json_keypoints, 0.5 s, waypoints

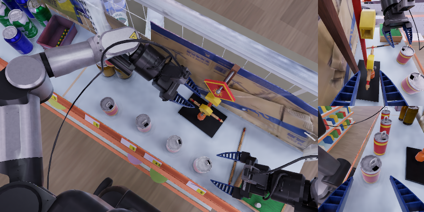R 320 -149 68, -20 84 -50, 97 24 1, 78. L 458 31 145, 0 -89 -45, -100 0 1, 39. Camera 201 4 843, 25 15 -96, 52 -85 0
{"right": {"points": [344.5, -249.7, 128.0, 272.5, -160.4, 67.7, 367.8, -137.1, 68.2]}, "left": {"points": [457.9, 138.0, 199.2, 428.7, 30.5, 145.6, 487.4, 30.8, 145.3]}}

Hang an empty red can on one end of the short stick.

{"right": {"points": [341.8, -239.8, 122.4, 266.5, -151.2, 62.0, 368.6, -126.3, 62.6]}, "left": {"points": [458.0, 138.0, 199.0, 428.0, 30.6, 145.5, 488.0, 30.8, 145.1]}}
